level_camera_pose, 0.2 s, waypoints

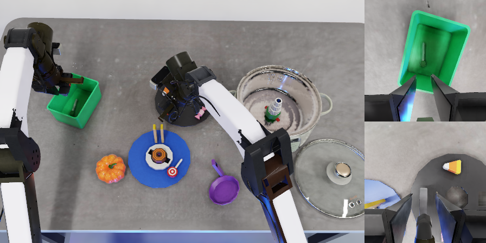R -23 831 511, -33 91 25, 61 1 80, 35. L -333 787 523, 3 99 11, 100 -2 -8, 23. Camera 904, 1 88 48, 100 -1 0
R494708378467591525561501580035 L417697381503599511600498492023

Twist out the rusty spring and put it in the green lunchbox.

R494708378467591526561499580035
